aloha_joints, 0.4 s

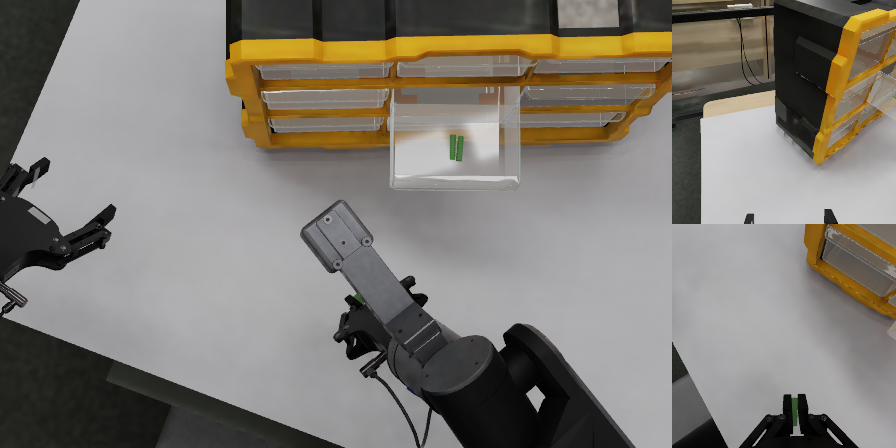R joints 6 25 -54 -113 25 67 -3, 262 39 131, 22 41 -89, 83 -55 -5, 5. L joints 79 72 -9 -118 -50 -21 16, 258 317 183, 78 -24 -58, -28 -96 1, 69. Camera 166 27 1127, 16 6 -99, 34 -94 0
[1.387, 1.264, -0.151, -2.061, -0.871, -0.370, 0.272, 0.98, 0.111, 0.440, -0.950, -1.965, 0.435, 1.164, -0.056, 0.07]

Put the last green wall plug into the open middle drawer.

[1.387, 1.264, -0.151, -2.061, -0.871, -0.370, 0.272, 1.00, 0.180, 0.460, -0.782, -2.100, 1.306, 1.190, -0.873, 0.00]
